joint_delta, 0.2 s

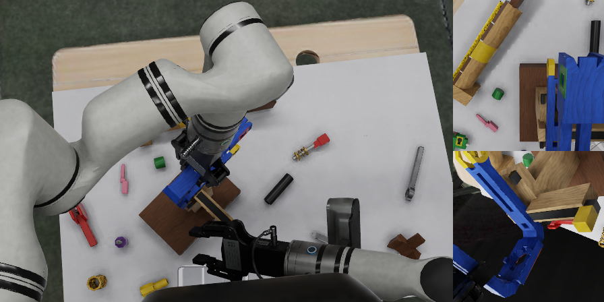R joints 20 82 -173 -118 128 -16 48, 155 49 272, 24 86 -46, -88 0 -47, 38. L joints -87 -112 118 56 111 110 -198, 265 48 279, -17 21 -96, -76 -65 -1, 26. Camera 147 14 1018, 19 -2 -98, -11 -99 0

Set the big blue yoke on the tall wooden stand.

R500500500500500500500501 L501497502495502496503474
